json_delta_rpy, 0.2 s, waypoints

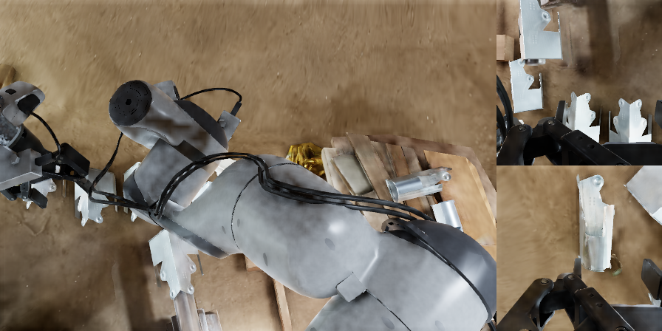R 506 208 111, 28 -12 -95, -88 37 -30, 61. L 325 385 237, -16 -36 -92, -33 90 -30, 87. Camera 86 30 975, 43 7 -90, 15 -99 0

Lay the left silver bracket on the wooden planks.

{"right": {"position": {"x": 9.9, "y": -1.1, "z": -3.4}, "rotation": {"roll": 0.3, "pitch": 0.1, "yaw": -0.5}}, "left": {"position": {"x": 2.4, "y": 3.7, "z": 8.3}, "rotation": {"roll": -1.1, "pitch": 0.6, "yaw": -0.8}}}
